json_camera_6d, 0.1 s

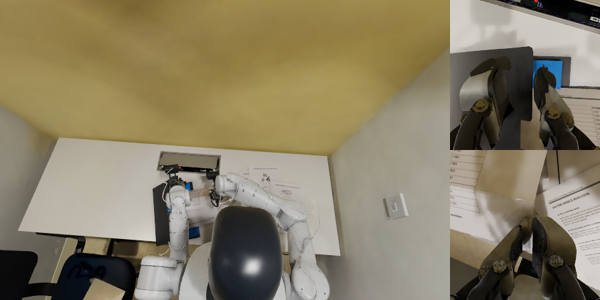R -58 268 1245, -29 46 84, 94 -4 35, 8. L -266 169 1247, -23 -22 95, 97 -15 21, 20. Camera 1362, 0 -43 -90
{"right": {"position": [-0.058, 0.268, 1.245], "rotation": [-0.193, -0.888, 0.417, 0.937, -0.040, 0.348], "gripper": 0.008}, "left": {"position": [-0.266, 0.169, 1.247], "rotation": [-0.093, -0.964, -0.250, 0.968, -0.146, 0.206], "gripper": 0.020}}

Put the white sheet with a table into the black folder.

{"right": {"position": [-0.077, 0.276, 1.254], "rotation": [-0.191, -0.887, 0.421, 0.942, -0.045, 0.333], "gripper": 0.001}, "left": {"position": [-0.266, 0.169, 1.247], "rotation": [-0.092, -0.964, -0.249, 0.967, -0.145, 0.207], "gripper": 0.017}}
